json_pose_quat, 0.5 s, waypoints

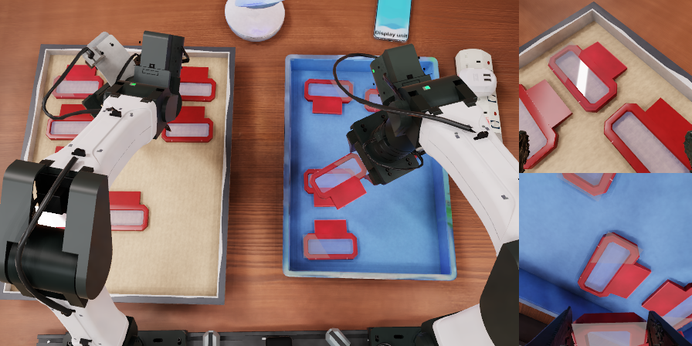R 296 -144 111, 3 21 -98, -89 -44 -13, 45. L 443 277 108, 49 60 -64, 73 -68 -9, 91. Camera 35 22 888, 30 0 -95, -1 -100 -1
{"right": {"position": [0.296, -0.144, 0.111], "rotation": [0.099, -0.849, 0.518, 0.040], "gripper": 0.045}, "left": {"position": [0.443, 0.277, 0.108], "rotation": [0.205, -0.837, -0.342, -0.374], "gripper": 0.091}}

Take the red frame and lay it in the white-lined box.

{"right": {"position": [0.369, -0.052, 0.138], "rotation": [0.144, -0.900, 0.410, 0.031], "gripper": 0.031}, "left": {"position": [0.379, 0.187, 0.153], "rotation": [0.167, -0.885, -0.127, -0.416]}}
